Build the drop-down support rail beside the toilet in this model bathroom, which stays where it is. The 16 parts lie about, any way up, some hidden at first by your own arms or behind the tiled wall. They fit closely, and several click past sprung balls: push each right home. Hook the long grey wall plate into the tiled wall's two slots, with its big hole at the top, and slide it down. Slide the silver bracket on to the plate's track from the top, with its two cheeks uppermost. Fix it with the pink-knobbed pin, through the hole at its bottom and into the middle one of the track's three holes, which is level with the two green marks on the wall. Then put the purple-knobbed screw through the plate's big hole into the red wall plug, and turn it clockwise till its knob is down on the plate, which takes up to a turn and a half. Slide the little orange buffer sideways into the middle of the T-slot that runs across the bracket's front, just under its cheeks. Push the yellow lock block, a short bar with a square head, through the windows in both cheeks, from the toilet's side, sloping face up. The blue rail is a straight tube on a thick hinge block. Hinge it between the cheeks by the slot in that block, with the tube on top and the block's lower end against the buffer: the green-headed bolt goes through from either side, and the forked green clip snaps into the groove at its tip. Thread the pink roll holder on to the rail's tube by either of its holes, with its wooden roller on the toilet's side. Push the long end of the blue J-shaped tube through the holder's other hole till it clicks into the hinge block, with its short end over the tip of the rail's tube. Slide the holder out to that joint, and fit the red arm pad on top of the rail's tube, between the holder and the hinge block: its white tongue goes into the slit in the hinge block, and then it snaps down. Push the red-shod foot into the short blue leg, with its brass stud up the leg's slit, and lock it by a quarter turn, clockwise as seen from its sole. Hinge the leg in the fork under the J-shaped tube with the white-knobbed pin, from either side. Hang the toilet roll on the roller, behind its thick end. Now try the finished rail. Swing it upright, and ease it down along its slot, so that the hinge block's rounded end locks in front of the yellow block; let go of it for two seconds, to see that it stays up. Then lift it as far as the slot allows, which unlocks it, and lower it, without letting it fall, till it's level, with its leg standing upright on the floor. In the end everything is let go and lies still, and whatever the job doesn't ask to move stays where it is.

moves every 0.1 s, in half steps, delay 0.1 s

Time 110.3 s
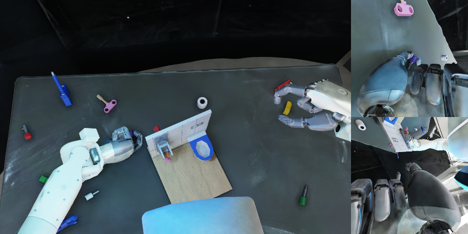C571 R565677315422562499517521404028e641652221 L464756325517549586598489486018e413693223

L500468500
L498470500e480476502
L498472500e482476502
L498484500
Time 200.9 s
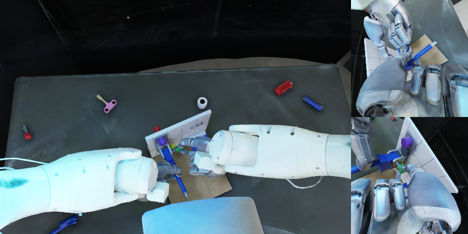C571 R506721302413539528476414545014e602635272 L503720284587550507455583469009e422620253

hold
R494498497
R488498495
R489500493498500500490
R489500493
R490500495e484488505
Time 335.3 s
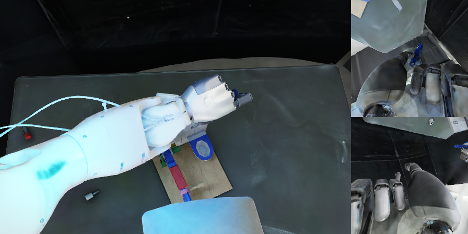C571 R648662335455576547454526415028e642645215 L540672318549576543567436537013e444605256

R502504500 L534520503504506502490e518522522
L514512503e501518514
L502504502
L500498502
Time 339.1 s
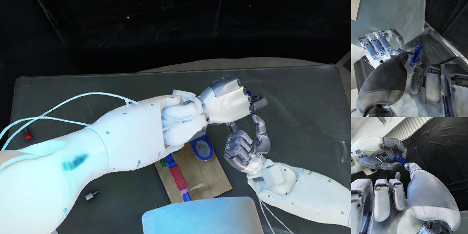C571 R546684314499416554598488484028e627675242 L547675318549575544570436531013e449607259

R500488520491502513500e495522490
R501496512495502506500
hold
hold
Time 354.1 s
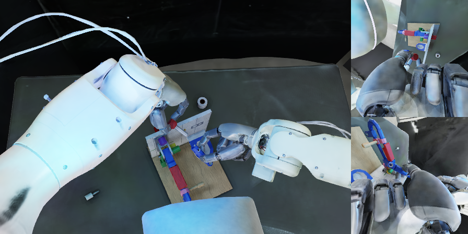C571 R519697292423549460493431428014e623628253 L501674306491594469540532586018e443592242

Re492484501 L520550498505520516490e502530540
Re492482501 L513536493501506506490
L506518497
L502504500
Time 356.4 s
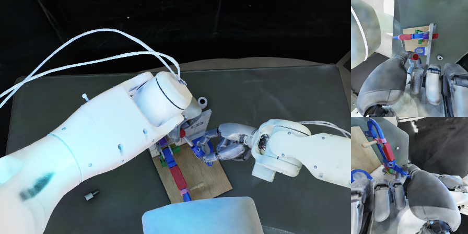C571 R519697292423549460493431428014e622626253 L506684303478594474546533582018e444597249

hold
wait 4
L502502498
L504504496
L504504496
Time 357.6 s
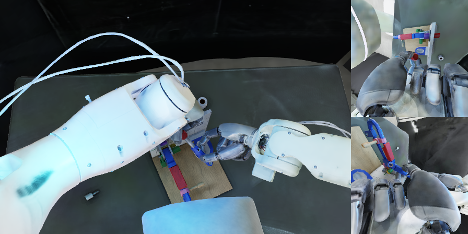C571 R519697292423549460493431428014e622626253 L507685302478594474546534582017e442599250

hold
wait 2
L502502498
L504504496
L507504495
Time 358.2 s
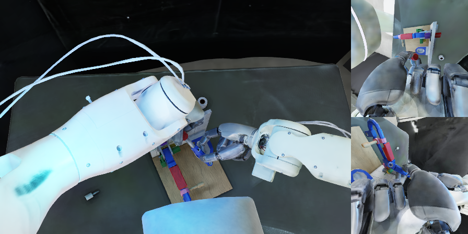C571 R519697292423549460493431428014e622626253 L507685302478594474546534582017e442600251

L507504495
L504504496500498500490
L504504496e492510505
L504502498e492510505
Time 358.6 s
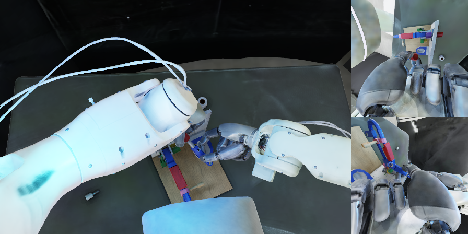C571 R519697292423549460493431428014e622626253 L508686301478594474545534583017e442600251

hold
hold
hold
L504502496
L507506495
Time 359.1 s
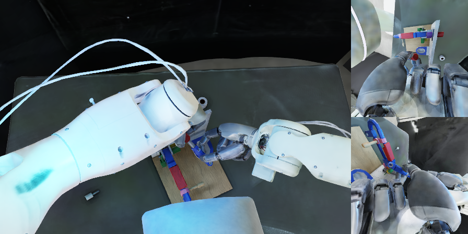C571 R519697292423549460493431428014e622626253 L509686301478594474545534583017e441601252

L509506493
L509506493500500502490
L509506493
L507506495
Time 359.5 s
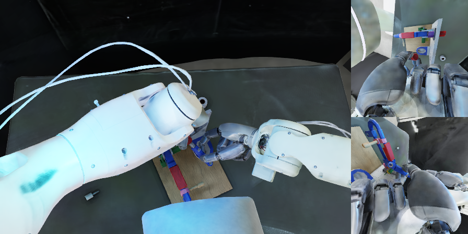C571 R519697292423549460493431428014e622626253 L510687300477594474544534583017e442601252

L504502496
hold
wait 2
R500500498496496504490 L500500498507506493490
R500500498491492507490 L500500500515512487490
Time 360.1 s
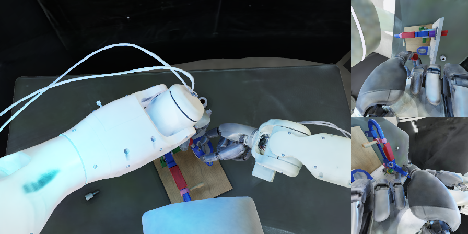C571 R519697292423549459494430428014e622626254 L511688299478594475545532583017e441601252

R498498500485486515490 L500500500526522478490
R498498500478482518490 L500500500533530471490
R498498500476480520490 L498498500535532467490
R498500498476480520490 L498498498537530467490e422542475
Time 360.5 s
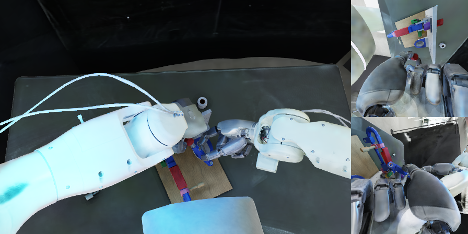C571 R519697292424535446509422438014e620629257 L511688299492600499564506577017e430604248

R498500498476480520490 L498500498537530467490e428548478
R498500498476482520490 L498502498535532467490
R498500498476482518490 L498502498533530471490
R498500498478482518490 L498502498533528471490
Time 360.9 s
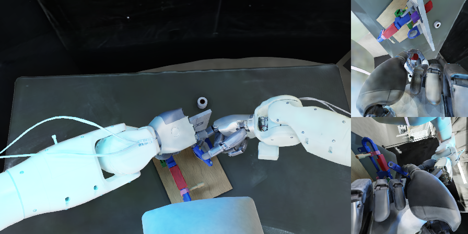C571 R519697292429513431529416455014e616634262 L510688299519595525577469556017e417613243

R498500498485486513490 L498500500524520478490
R498502500489492507490 L498502498513512487490
R498502500496496504490 L498502500507506495490
hold
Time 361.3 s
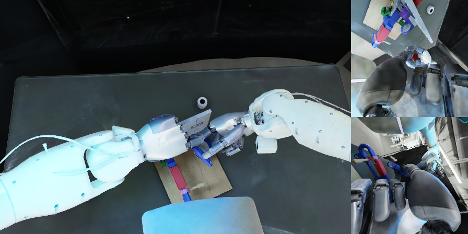C571 R519697292435500424539415466014e612638266 L510688299536586536578451539017e411619242

hold
hold
R500500500498500500519
R500500500500500500519
R500500500500500500514
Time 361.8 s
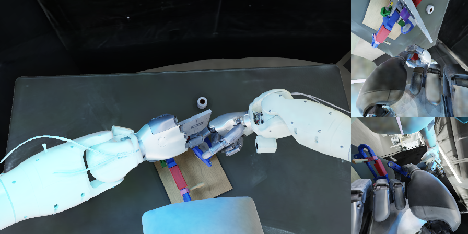C571 R519697291435499424540415467020e611638267 L510688299536586536578451539017e411619241

hold
hold
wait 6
R505500507
R513500515
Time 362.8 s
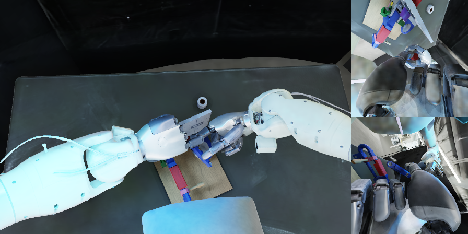C571 R519697292435499424540415467027e611638267 L510688299536586536578451539017e411619241

R522500526
R527500533
R516500520
R502500504
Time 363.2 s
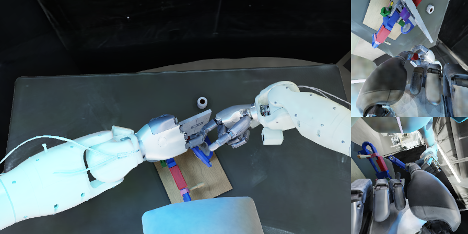C571 R523697297435500424540415467027e611639267 L510688299536586536578451539017e411619241

hold
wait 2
R500500498498506504500
R500502496493512505500
R503506494489520509500
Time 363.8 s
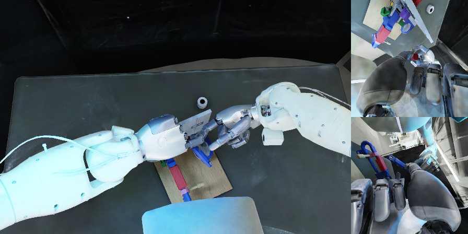C571 R523697297433497426540415467027e612640266 L510688299536586536578451539017e411619241

R503506492489524511500
R503506492487524513500
R503506492487526513500
R491502487492514505500
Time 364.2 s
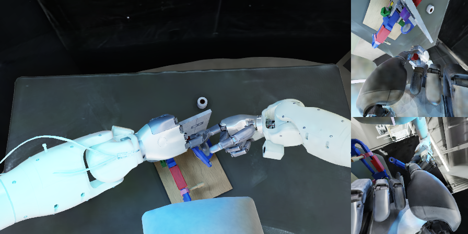C571 R524698295422485439542415467027e617642263 L510688299536586536578451539017e411619241

R479496484
R481494486
R489496491
R491498493
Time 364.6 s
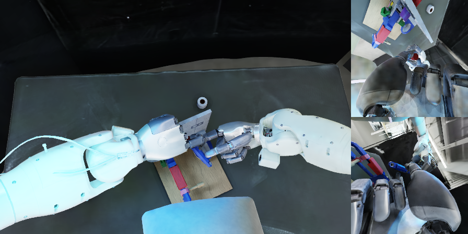C571 R520698293420482442542415468027e618642262 L510688299536586536578451539017e411619241

R491498493
R492498495
R494498497
R496500498500500500471
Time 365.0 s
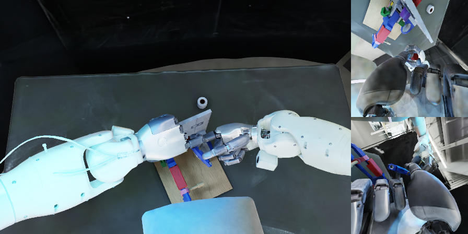C571 R519697291420482442542415468027e618642262 L510688299536586536578451539017e411619241

R498500500500500500471
R500500500500500500489
R500500500500500500489
R500500500500500500489
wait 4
L500498500500500500518
L500498500500500500518
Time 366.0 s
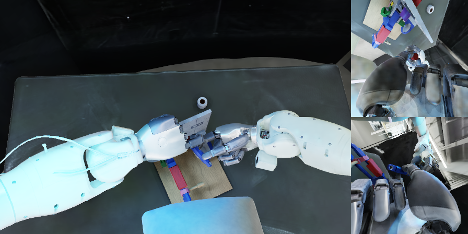C571 R519697291420483442542415468013e618642262 L510688299536586536578451539017e411619241

L500500500500500500514
hold
hold
hold
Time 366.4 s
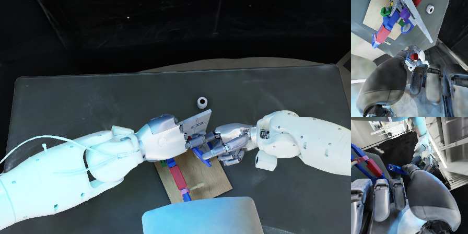C571 R519697291420483442542415468013e618642262 L510688299536586536578451539030e411619241

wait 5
L498492496
L495484493
L487470489
L483462484
L489476493
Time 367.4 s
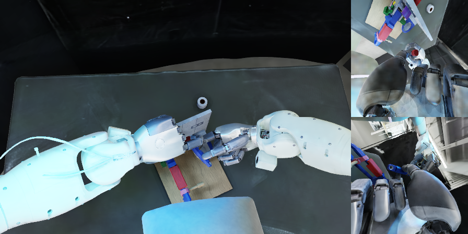C571 R519697291420483442542415468013e618642262 L508684296536586536578451539030e409618238

L496494500
hold
hold
R518494502498504496490
R536490503497508490490
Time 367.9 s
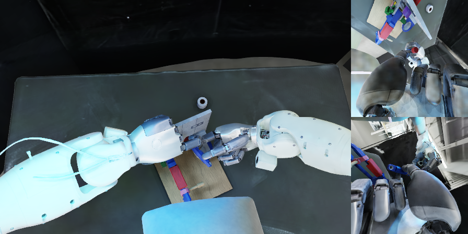C571 R519697291420483443541415468013e619642261 L507682296536586536578451539030e408618235

R557506509486524481490
R571522514472538473490
R555534509460540478490
R534542503455540488490
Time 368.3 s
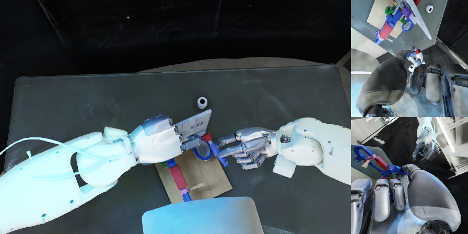C571 R531700293408488462522405476013e627639251 L507682296536586536578451539030e408618235

R517550493450538494490
R505552486446536495490
R494554477444532497490
R490554473444530499490
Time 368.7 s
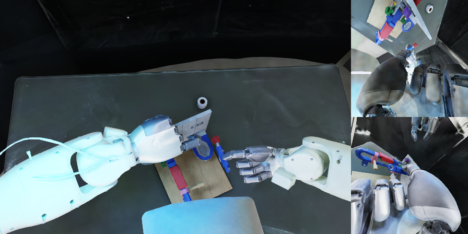C571 R534710292401485495514402510013e630641247 L507682296536586536578451539030e408618235

R485556465442526499490
R483558460442524499490
R480556454440522499490
R478554448438520501490
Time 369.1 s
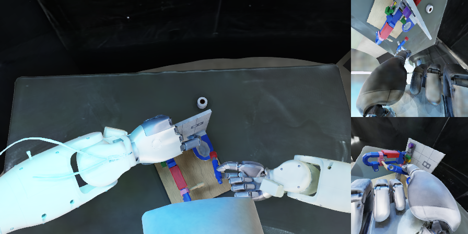C571 R531722284403490522520414548013e629645250 L507682296536586536578451539030e408618235

R477550442438518501490
R475548438438516501490
R474542435438512501490
R472538433438510501490
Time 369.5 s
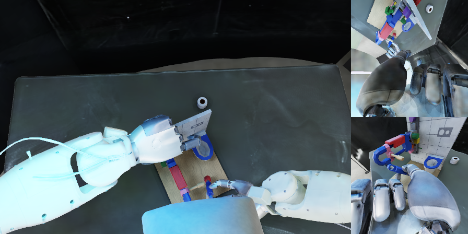C571 R526733272407504537529445579013e626650254 L507682296536586536578451539030e408618235

R469532437438508503490
R467528439436508502490
R459524464444506503490
R453522488452502502490
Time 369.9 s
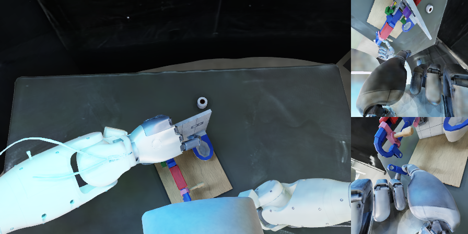C571 R519740260410520538536487593013e621657258 L507682296536586536578451539030e408618235

R461514509474500502490e475534514
R472506522492500501490e490526501
R489504515
R496500502
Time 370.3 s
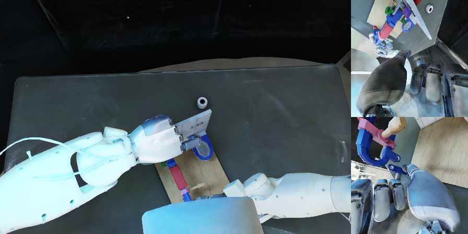C571 R512742262410526534536503593013e616663261 L507682296536586536578451539030e408618235

hold
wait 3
R500502504
R499502506
R497502506
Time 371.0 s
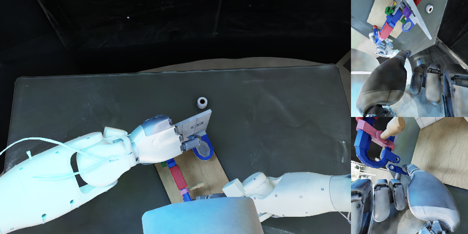C571 R512743263410526534536504593013e615664262 L507682296536586536578451539030e408618235

R498502504
Re507510491
Re509510489
hold
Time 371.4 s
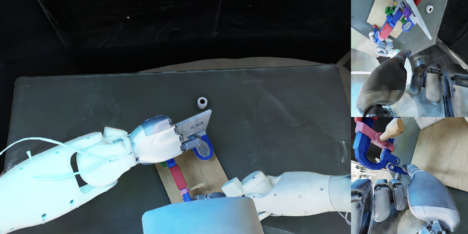C571 R511743263410525534536504593013e615664261 L507682296536586536578451539030e408618235

hold
hold
hold
hold
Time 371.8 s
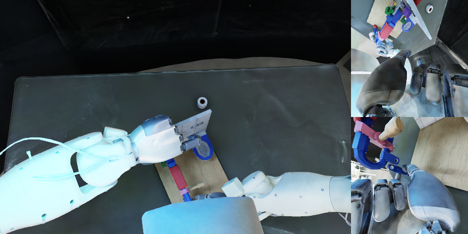C571 R511743263410526534536504593013e616665261 L507682296536586536578451539030e408618235

R500498502
R502498502
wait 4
R498500502
R495500506
R495500508
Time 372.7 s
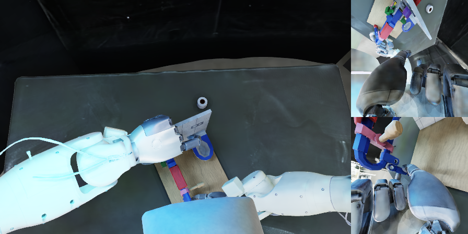C571 R511743264410526534536504593013e616665261 L507682296536586536578451539030e408618235

R495500508
R498498504e507510491
Re509510489
hold
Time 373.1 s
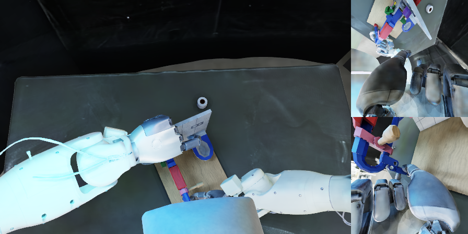C571 R510743265410526534536504593013e616666260 L507682296536586536578451539030e408618235

hold
hold
hold
hold
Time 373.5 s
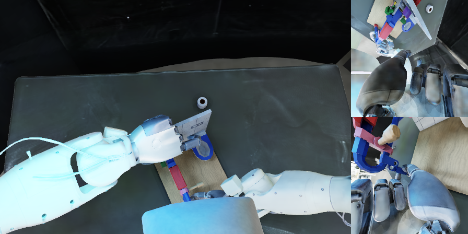C571 R511743265410526534536504593013e616666260 L507682296536586536578451539030e408618235

R498500504
R495500508
R495500510500502500490
R495500510
R495500508e505514490
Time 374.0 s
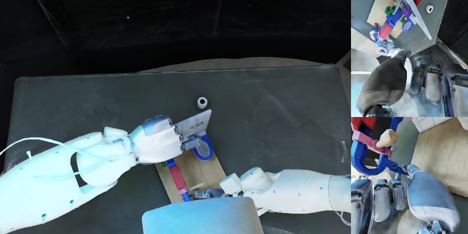C571 R510743266410526535537504593013e616666260 L507682296536586536578451539030e408618235

R498500504e507516489
hold
hold
hold
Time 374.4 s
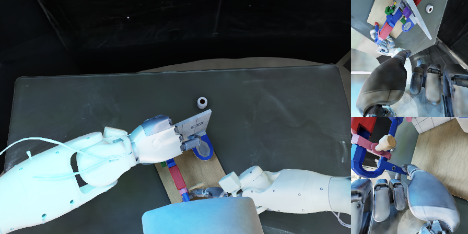C571 R509743267410526535537504593013e616668259 L507682296536586536578451539030e408618235

hold
R500504500500502502490
R498506500
R498504500
R498502500
hold
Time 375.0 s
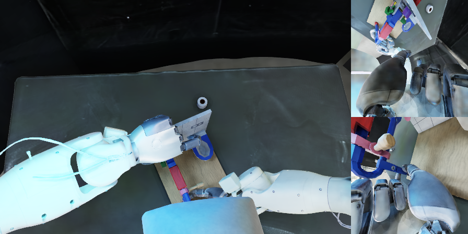C571 R509744267410525536538504592013e616669259 L507682296536586536578451539030e408618235

Re505508492
Re505508492
hold
hold
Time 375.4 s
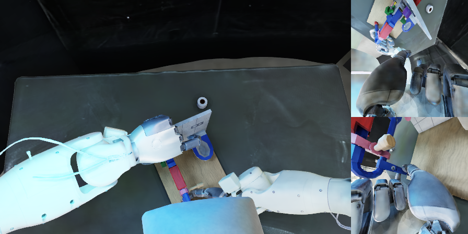C571 R509744267410525536538504592013e616670258 L507682296536586536578451539030e408618235

hold
hold
hold
hold
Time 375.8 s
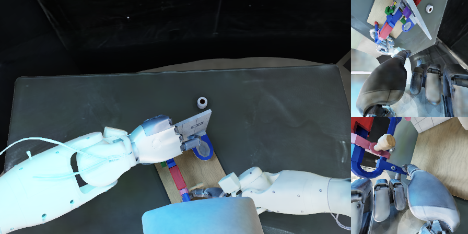C571 R509744267410525536538504592013e616670258 L507682296536586536578451539030e407618235

hold
L490488503497498494500
L478476504493496489500
L455484504486490473500
L440498503478486458500
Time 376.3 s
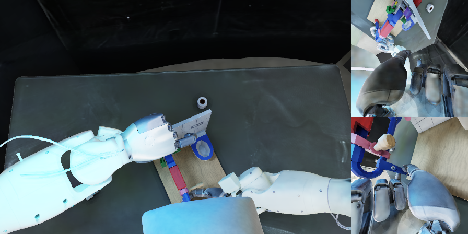C571 R509744267410525536538504592013e617670258 L503679296542585533573447543030e404622231

L420524499474478454500
L408544496476472454500
L403560489477468462500
L403568483479468470500
